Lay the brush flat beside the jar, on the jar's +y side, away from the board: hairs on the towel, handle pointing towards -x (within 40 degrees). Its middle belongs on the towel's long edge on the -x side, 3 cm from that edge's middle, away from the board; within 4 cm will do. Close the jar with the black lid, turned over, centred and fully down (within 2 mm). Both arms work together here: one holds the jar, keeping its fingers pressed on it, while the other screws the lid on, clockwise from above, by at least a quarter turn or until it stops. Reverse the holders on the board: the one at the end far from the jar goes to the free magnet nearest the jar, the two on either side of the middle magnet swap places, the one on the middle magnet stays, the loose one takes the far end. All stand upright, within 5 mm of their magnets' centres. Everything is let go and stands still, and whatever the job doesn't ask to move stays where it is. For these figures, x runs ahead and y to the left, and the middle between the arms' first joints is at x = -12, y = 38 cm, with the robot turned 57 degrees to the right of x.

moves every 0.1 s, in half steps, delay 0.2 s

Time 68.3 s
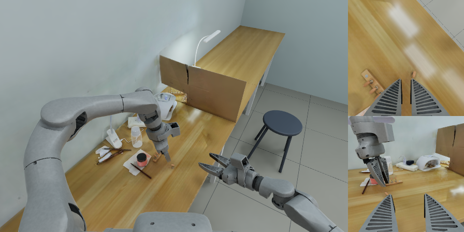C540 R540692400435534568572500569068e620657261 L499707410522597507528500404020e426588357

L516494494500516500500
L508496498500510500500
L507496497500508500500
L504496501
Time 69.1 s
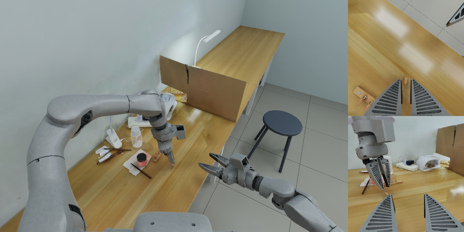C540 R540692400435534568572500569068e620657261 L503707408522598503513500401020e431586357

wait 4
L502516501502506501500
L503530499502514501500
L503538495499514502500
L504538493497510501500
L503530495
L501524496
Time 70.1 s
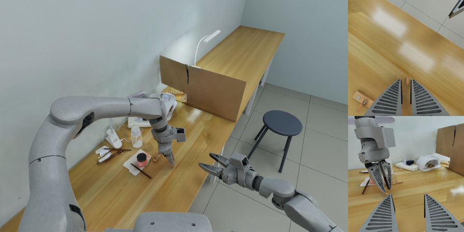C540 R540692400435534568572500569068e620657261 L503712409521598502505501400020e432588358

L499514497
L500508500
L500504500
L501504498
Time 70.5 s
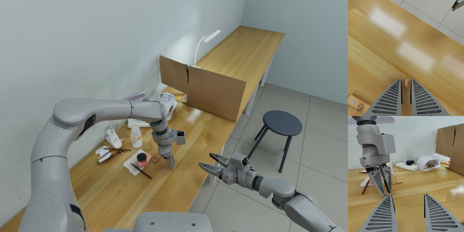C540 R540692400435534568572500569068e620657261 L503715408521598501504500400020e433589359

L501504498
L501504498
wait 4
L500500500500500500487
L500500500500500500487
hold
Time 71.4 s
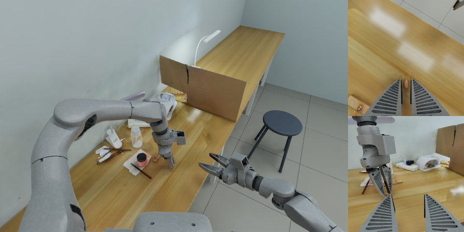C540 R540692400435534568572500569068e620657261 L503715408521598501504500400011e433590359

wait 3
L500500500500500500507
hold
L500476500
L500452500
L495438511501488498500
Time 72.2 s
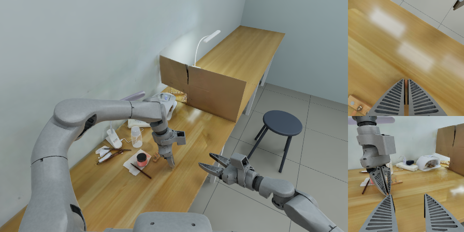C540 R540692400435534568572500569068e620657261 L503714408521598501504500400006e432589359

L493436522501478498500
L480460542503460499500
L475482557503448499500
L466500556501444498500
